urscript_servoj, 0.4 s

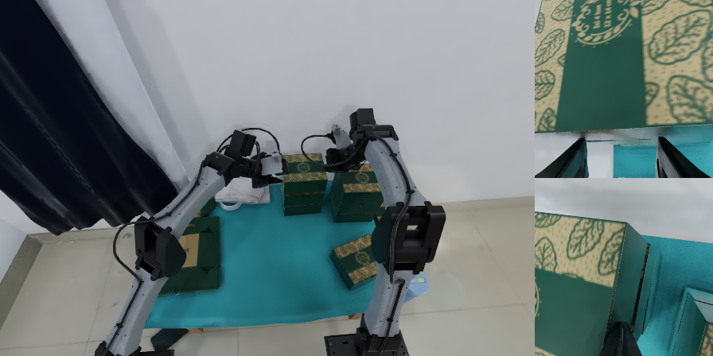R joints -4 117 114 -65 -22 -7, 477 -278 201, 38 36 -85, 19 -93 -31, 0. L joints -35 146 146 -44 27 53, 485 -120 176, 26 -74 -62, -92 -1 -38, 44. Camera -46 -63 833, 62 -2 -78, -7 -100 -3
servoj([-0.0716, 2.0362, 1.9982, -1.1398, -0.3917, -0.1160]) # right
rq_move(255) # right
servoj([-0.6058, 2.5415, 2.5396, -0.7693, 0.4792, 0.9314]) # left
rq_move(141) # left

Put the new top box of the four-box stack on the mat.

servoj([-0.0631, 2.0583, 2.0305, -1.1574, -0.4023, -0.1110]) # right
servoj([-0.6147, 2.5640, 2.5961, -0.7721, 0.4743, 0.9105]) # left
